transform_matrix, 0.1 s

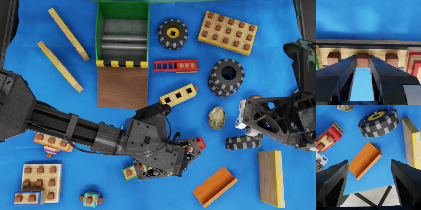R -80 -201 221, -1 -1 -100, -24 -97 1, 45. L -134 -19 30, 1 2 -100, 39 -92 -1, 13. Camera -134 11 681, 21 -2 -98, 1 -100 2
right matrix: 0.971 -0.238 -0.006 -0.080 -0.238 -0.971 -0.005 -0.201 -0.004 0.007 -1.000 0.221; gripper: 0.045
left matrix: 0.921 0.388 0.006 -0.134 0.388 -0.921 0.019 -0.019 0.013 -0.015 -1.000 0.030; gripper: 0.013

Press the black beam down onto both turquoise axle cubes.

right gripper: 0.046
left matrix: 0.927 0.375 0.006 -0.132 0.375 -0.927 0.018 -0.015 0.012 -0.015 -1.000 0.046; gripper: 0.000
